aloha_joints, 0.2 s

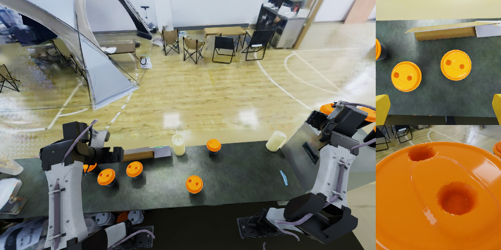R joints -41 79 85 -28 0 0, 326 -594 371, 71 -60 -37, -65 -76 0, 72. L joints 14 76 96 -84 6 12, 268 358 296, 45 0 -89, 1 -100 0, 94. Camera -61 28 850, 65 -3 -76, -7 -100 -2
[0.242, 1.332, 1.681, -1.467, 0.111, 0.212, 1.00, -0.723, 1.383, 1.490, -0.485, -0.005, -0.008, 0.77]

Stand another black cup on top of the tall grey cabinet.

[0.242, 1.332, 1.681, -1.467, 0.111, 0.212, 1.00, -0.766, 1.518, 1.595, -0.449, 0.062, 0.021, 0.76]
